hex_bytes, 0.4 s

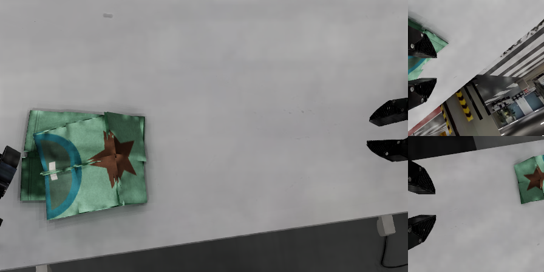R 279 996 277, -56 82 11, 20 0 98, 31. L -327 1046 245, 21 34 92, 57 -80 16, 31. Camera 1161, 0 96 26, 100 0 0

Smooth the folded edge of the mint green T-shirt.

800800800800800800AB480881B7F17FE7F6808AA1
